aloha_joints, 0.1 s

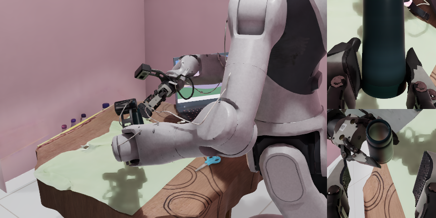R joints -69 -77 57 -86 -26 -22 47, 385 97 214, 18 94 -30, 66 -34 -67, 76. L joints 85 -49 -67 -85 59 -47 4, 370 167 164, 40 -85 -33, -85 -48 20, 45. Camera -241 1241 817, 40 -82 -42, -90 -44 0
[1.486, -0.852, -1.162, -1.483, 1.035, -0.824, 0.068, 0.38, -1.201, -1.338, 0.989, -1.500, -0.459, -0.386, 0.817, 0.63]

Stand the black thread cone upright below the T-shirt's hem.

[1.484, -0.850, -1.160, -1.483, 1.033, -0.822, 0.069, 0.24, -1.177, -1.388, 0.963, -1.447, -0.494, -0.383, 0.794, 0.62]
